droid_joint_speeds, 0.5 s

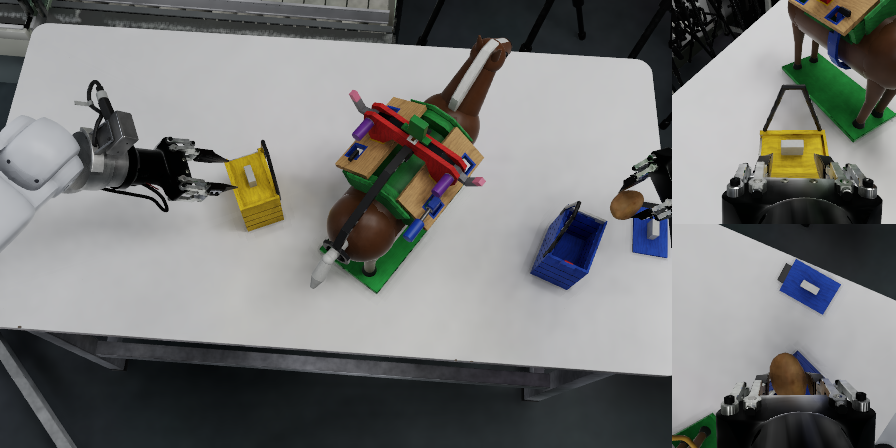R joints 59 45 -121 50 -138 -35 72, 582 -469 154, 7 17 -98, -92 -36 -13, 40. L joints -53 -45 107 -79 -83 8 42, 612 146 142, 27 -66 -70, -93 -38 -1, 46. Camera 184 -41 1081, 35 1 -94, 4 -100 0

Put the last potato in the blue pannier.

[0.25, -0.32, 0.01, 0.42, -0.11, 0.08, -0.10, 1.00, 0.00, 0.00, 0.00, 0.00, 0.00, 0.00, 0.00, 0.46]
